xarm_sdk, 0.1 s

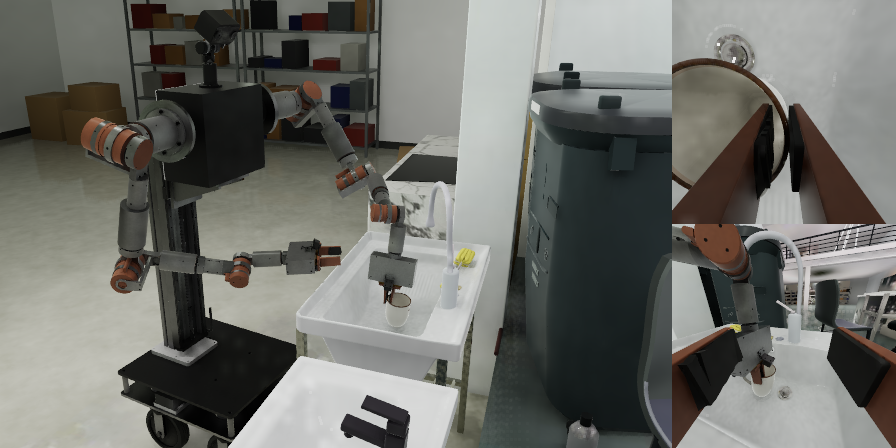R 525 -17 115, 88 47 6, 47 -88 -2, 67. L 634 131 -69, -6 -11 -99, -98 -20 8, 10. Base. Camera 1315 -1433 808, -46 82 -34, 87 49 0
right.set_servo_cartesian([525.4, -17.1, 115.1, -16.0, -86.6, -135.8])
right.set_gripper_position(793)
left.set_servo_cartesian([634.4, 130.6, -68.7, 175.4, -5.3, -78.0])
left.set_gripper_position(113)
base.move(0.0, 0.0, 0.0)

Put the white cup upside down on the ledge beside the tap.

right.set_servo_cartesian([511.0, 11.9, 110.7, -11.5, -82.3, -135.6])
right.set_gripper_position(692)
left.set_servo_cartesian([634.4, 131.7, -37.2, 175.7, -5.2, -69.1])
left.set_gripper_position(0)
